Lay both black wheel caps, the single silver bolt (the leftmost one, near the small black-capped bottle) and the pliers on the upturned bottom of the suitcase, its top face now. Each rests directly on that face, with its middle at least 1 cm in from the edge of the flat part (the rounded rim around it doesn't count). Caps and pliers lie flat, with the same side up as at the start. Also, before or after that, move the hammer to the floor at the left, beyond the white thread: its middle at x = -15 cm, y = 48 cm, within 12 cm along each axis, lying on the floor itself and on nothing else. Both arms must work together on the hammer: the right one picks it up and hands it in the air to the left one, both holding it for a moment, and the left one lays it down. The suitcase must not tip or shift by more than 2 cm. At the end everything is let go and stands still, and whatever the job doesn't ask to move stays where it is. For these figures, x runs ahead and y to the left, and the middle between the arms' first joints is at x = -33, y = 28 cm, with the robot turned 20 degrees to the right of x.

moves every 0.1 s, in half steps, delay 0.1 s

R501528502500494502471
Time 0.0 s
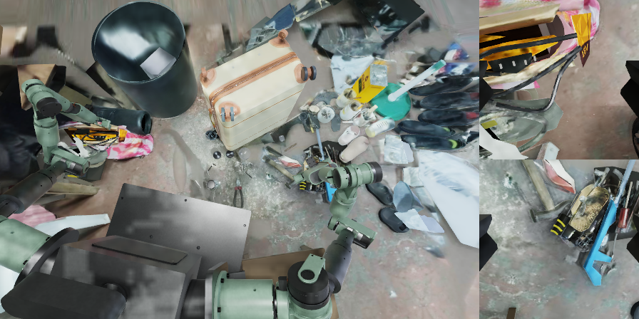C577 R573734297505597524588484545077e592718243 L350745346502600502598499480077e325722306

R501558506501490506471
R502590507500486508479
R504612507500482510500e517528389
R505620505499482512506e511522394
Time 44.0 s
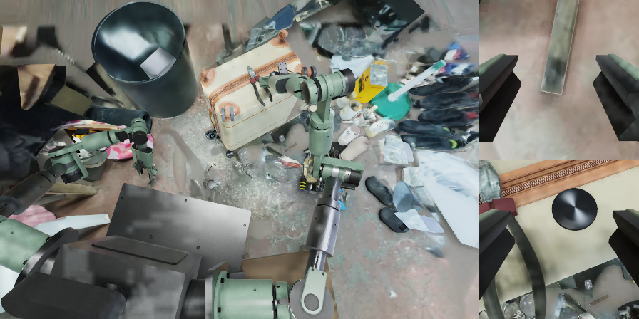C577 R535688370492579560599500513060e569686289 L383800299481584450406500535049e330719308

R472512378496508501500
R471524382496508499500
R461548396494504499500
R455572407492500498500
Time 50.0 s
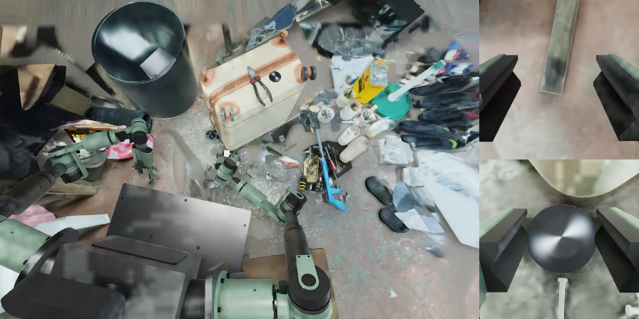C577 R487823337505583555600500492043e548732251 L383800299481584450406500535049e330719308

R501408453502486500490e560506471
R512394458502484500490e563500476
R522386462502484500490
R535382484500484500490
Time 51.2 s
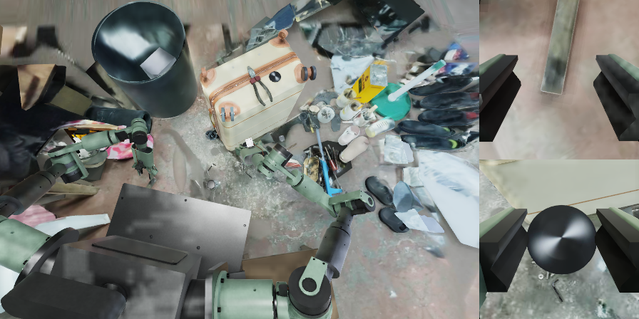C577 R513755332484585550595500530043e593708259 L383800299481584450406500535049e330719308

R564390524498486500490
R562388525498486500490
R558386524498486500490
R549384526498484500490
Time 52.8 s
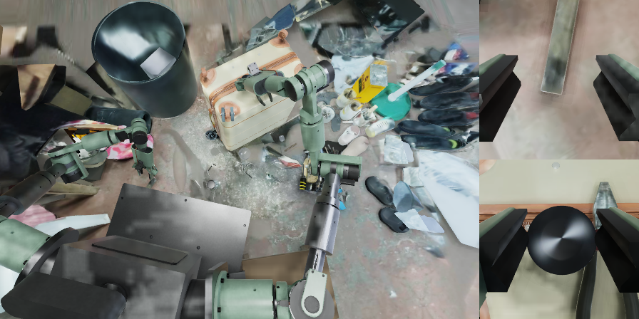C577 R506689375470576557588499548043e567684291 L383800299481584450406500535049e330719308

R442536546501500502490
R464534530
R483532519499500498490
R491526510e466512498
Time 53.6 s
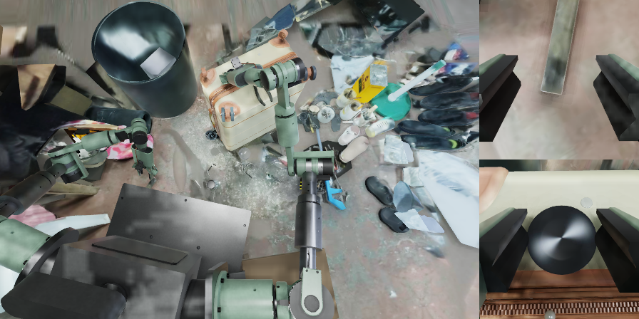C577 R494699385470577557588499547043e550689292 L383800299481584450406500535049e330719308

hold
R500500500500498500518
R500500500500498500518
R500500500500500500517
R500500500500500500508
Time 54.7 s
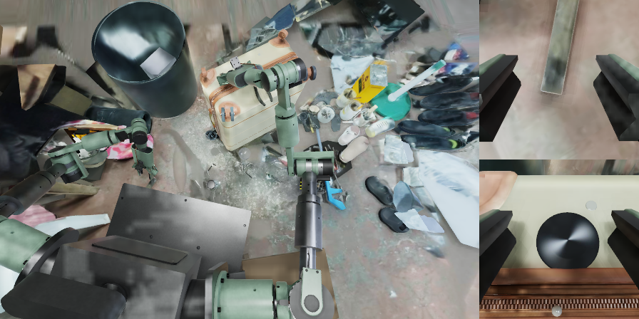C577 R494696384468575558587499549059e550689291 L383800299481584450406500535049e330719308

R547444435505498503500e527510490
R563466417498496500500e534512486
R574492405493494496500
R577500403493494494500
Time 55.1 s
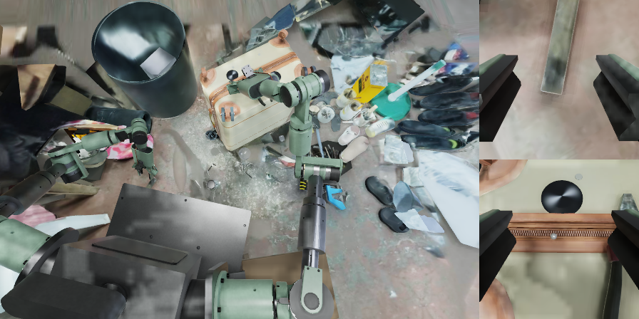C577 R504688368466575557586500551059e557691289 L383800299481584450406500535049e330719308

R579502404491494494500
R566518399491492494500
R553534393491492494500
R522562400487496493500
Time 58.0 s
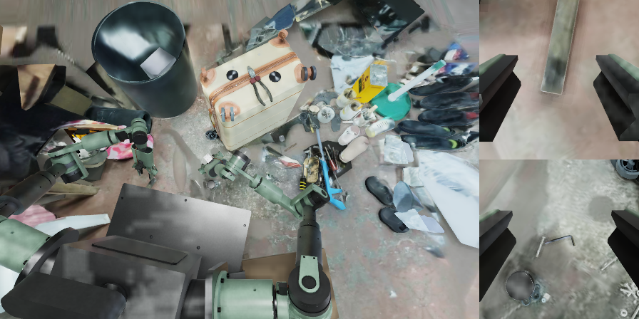C577 R463788317467588535573501568059e562725258 L383800299481584450406500535049e330719308

R480598464502490500500e502506490
R487578468502492500500e502506492
R494556476502494500500e501504494
R497532485e501502496
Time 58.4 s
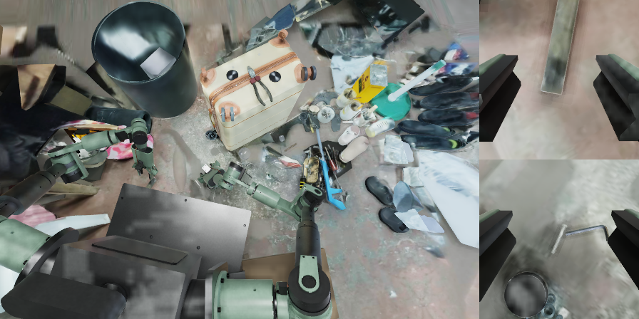C577 R459808309464587534569500573059e563727256 L383800299481584450406500535049e330719308

R499512496e498500500
hold
hold
hold
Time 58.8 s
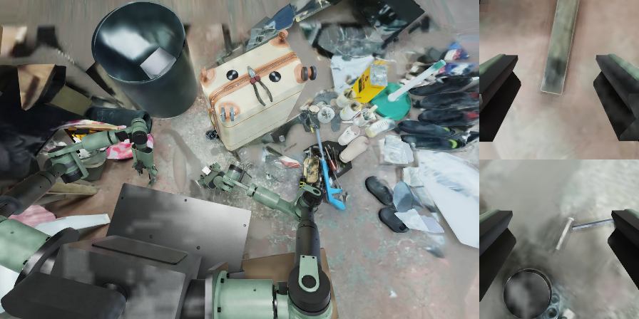C577 R459810308464587534568500573059e563727255 L383800299481584450406500535049e330719308

hold
R498522500500498500467
R498544501500498500467
R498550501500500500476e477528457
R498548500e473534448
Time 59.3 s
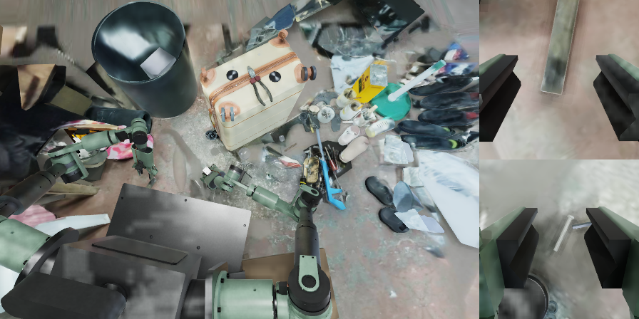C577 R459816309464587534568499574025e561728254 L383800299481584450406500535049e330719308

R499540496500502500506
R499530498
R499522498
R499518498e482518465
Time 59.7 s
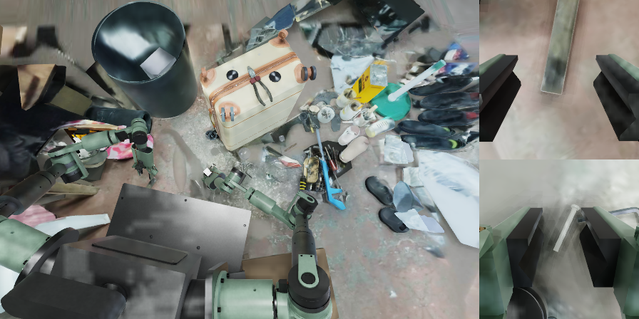C577 R458824309464587535568499573024e557733247 L383800299481584450406500535049e330719308

R498508500e484518465
R499504496
hold
hold
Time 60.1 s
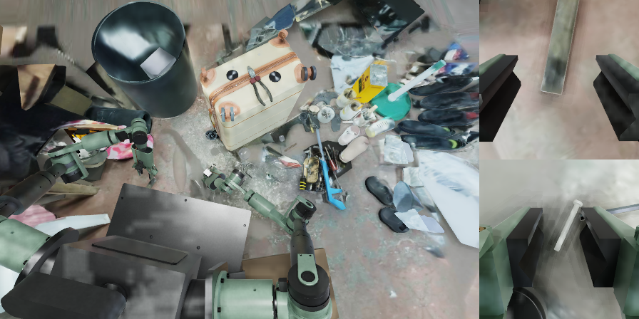C577 R458826309464586535568499573024e555735243 L383800299481584450406500535049e330719308

hold
R500500500498500500476
R500500500498500500476
R502500500500498500485
hold
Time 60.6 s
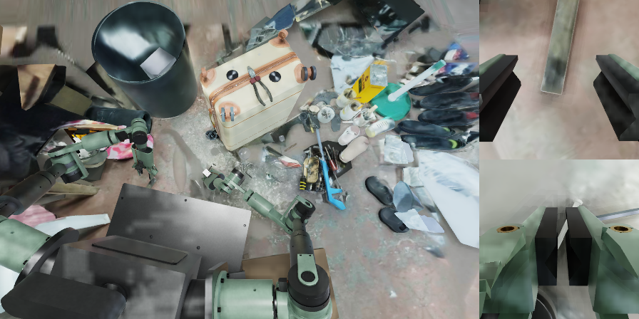C577 R457826308463587534568500574005e555735243 L383800299481584450406500535049e330719308

hold
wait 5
R500476500
R500452500
R505418503
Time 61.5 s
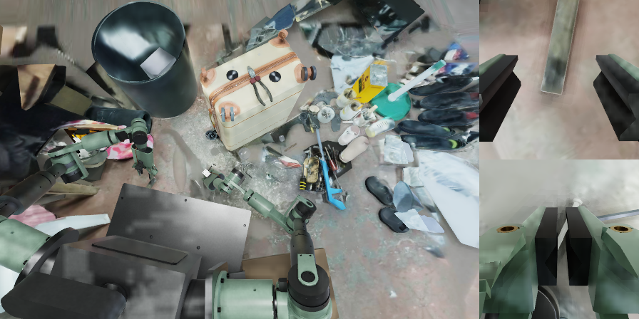C577 R457822307463587533567500574005e556734244 L383800299481584450406500535049e330719308

R509390504e522490510
R524380510e531486516
R538378511500502500496
R556386516502506500496
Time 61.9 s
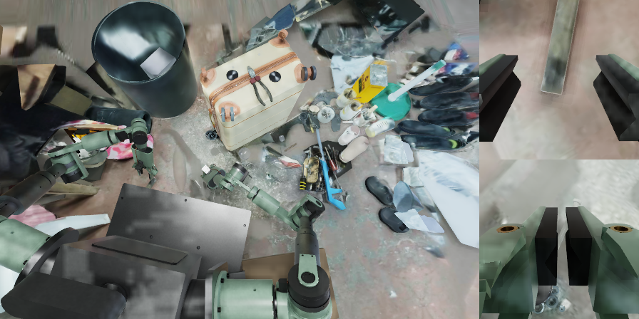C577 R460799309463587533567500574005e562731247 L383800299481584450406500535049e330719308

R569392521502506500496
R583400524500506500496
R588404525
R590408526500506500496
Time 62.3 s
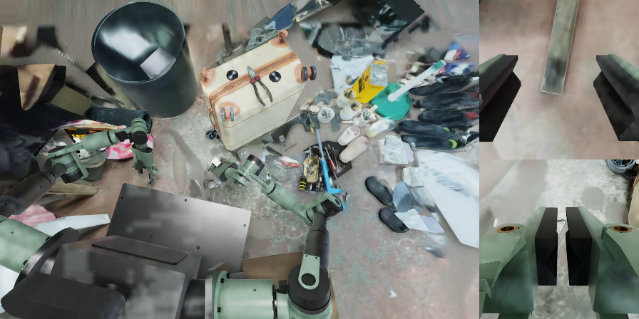C577 R476776313464586535570500571005e574724252 L383800299481584450406500535049e330719308

R592406526500506500496
R590406526500506498496
R590406526500506498496
R588406525500506500496
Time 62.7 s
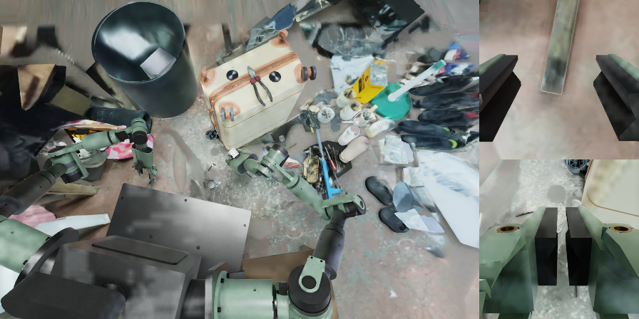C577 R495756318466587536573500568005e587714257 L383800299481584450406500535049e330719308

R588406525
R586404527500504500496
R584400527500506500496
R578396527502506500496
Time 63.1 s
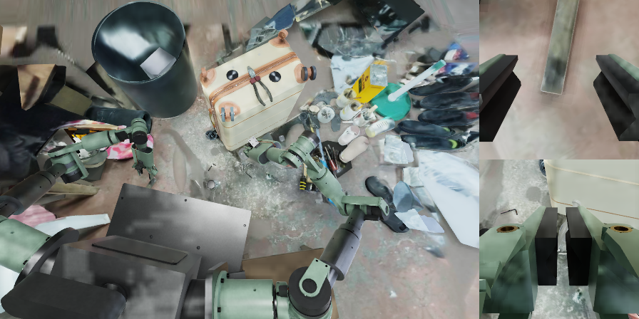C577 R514735324467587537575500566005e598702260 L383800299481584450406500535049e330719308

R571392530
R557384530502504500496
R544378531505504503496
R515378539507502506496
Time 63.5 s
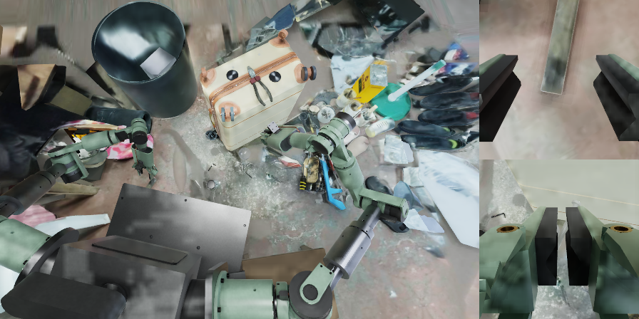C577 R528711330468586540577500563005e603688266 L383800299481584450406500535049e330719308

R495378546507500506496e457452566
R464410572505500503496e425468579
R439444592503500503496
R427480600
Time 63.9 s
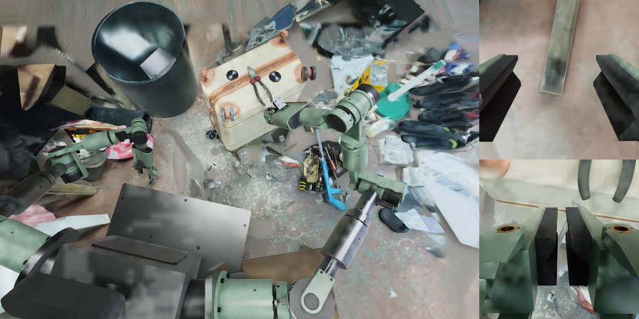C577 R526689343466583544578500562005e594679279 L383800299481584450406500535049e330719308

R422508601e354532561
R432528578
R447536557498500500496
R470536538497500497496e448516510
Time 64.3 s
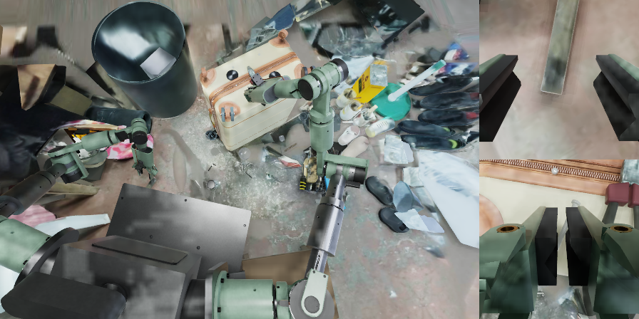C577 R511692362466583544578499563005e571682290 L383800299481584450406500535049e330719308

R483536521
R489528510496500499496
R494522507
R495510503e482510500
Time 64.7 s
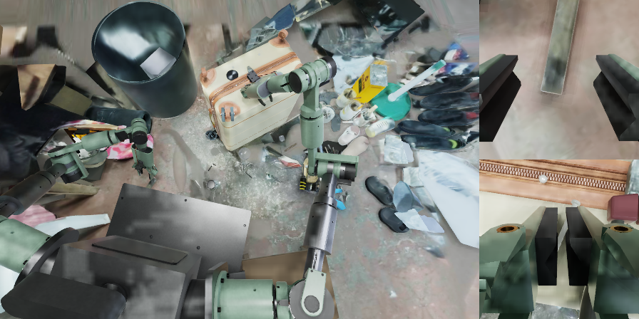C577 R508698367467584542578500562005e566685291 L383800299481584450406500535049e330719308

Re484508500
hold
hold
hold
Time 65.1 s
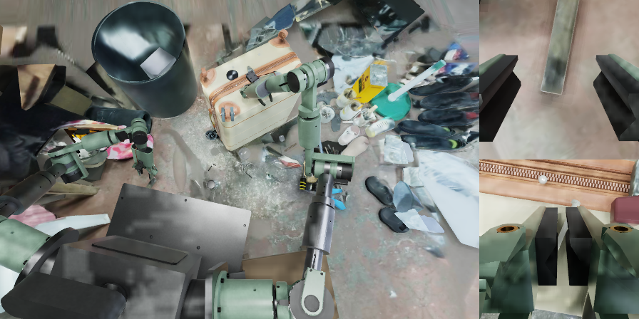C577 R508699367467585542578500562005e564686291 L383800299481584450406500535049e330719308

R500500500500500500521
R500500500500500500521
R500500500500500500518
R500500500500500500505
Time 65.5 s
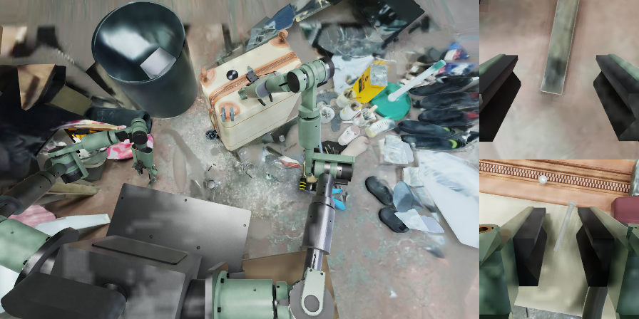C577 R508699367467585542578500562022e564686291 L383800299481584450406500535049e330719308

hold
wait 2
R506480493502500500500
R512458486505500503500
R528432476510500509500
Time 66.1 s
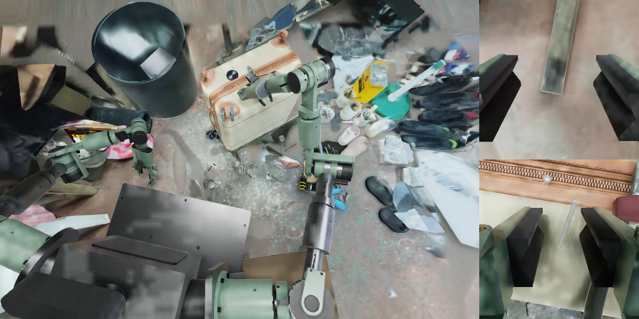C577 R507696366466584542577500563024e564685291 L383800299481584450406500535049e330719308

R545414466516502512500
R554422464516502512500e530502487
R557436467514500512500e528506484
R545454474510500509500
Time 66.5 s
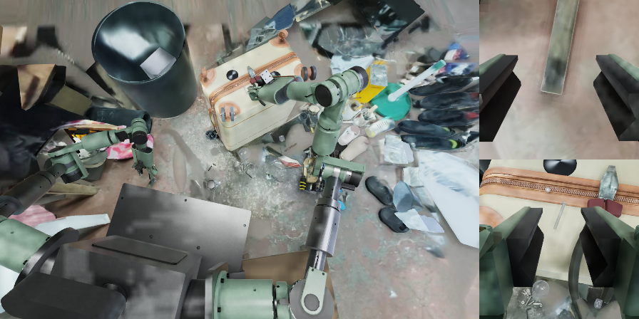C577 R516680359459576551578500563024e570684289 L383800299481584450406500535049e330719308

R533466481507500506500
R517482490
R505496497
hold
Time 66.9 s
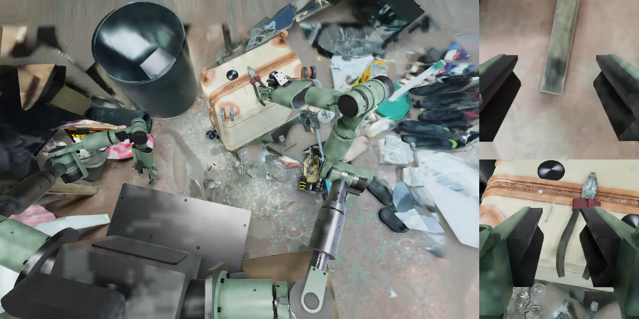C577 R523673356457572554578500563024e575684287 L383800299481584450406500535049e330719308

hold
hold
hold
hold
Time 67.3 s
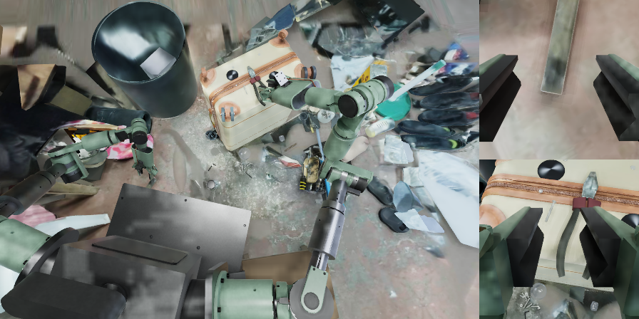C577 R523674356457572554578500563024e575684287 L383800299481584450406500535049e330719308

hold
hold
hold
hold
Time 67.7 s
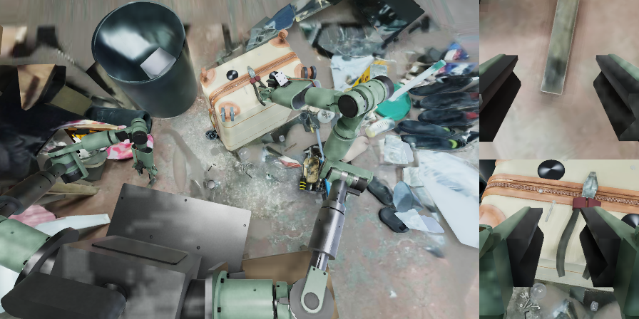C577 R523674356457572554578500563024e575684287 L383800299481584450406500535049e330719308

hold
hold
hold
hold
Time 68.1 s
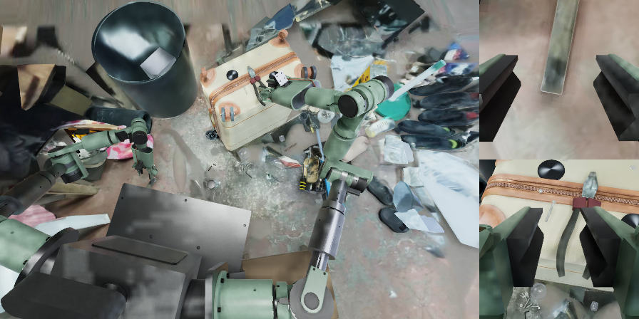C577 R523674356457572554578500563024e575684287 L383800299481584450406500535049e330719308

done
